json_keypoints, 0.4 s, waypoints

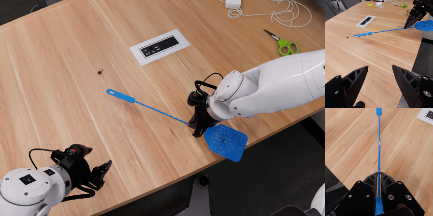R 390 -205 86, 34 26 -90, 58 -82 -2, 4. L 395 96 145, 39 -56 -73, -86 -50 -8, 60. Camera 99 51 809, 46 -24 -86, -46 -89 0
{"right": {"points": [349.4, -235.7, 194.1, 383.2, -194.9, 85.7, 397.3, -214.9, 85.3]}, "left": {"points": [347.6, 162.9, 233.2, 360.1, 75.9, 142.2, 429.0, 116.2, 148.4]}}

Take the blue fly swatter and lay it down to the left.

{"right": {"points": [365.9, -240.6, 206.4, 388.1, -193.7, 97.7, 404.0, -205.8, 97.6]}, "left": {"points": [385.5, 121.1, 245.2, 376.2, 43.1, 147.9, 443.9, 60.6, 152.7]}}
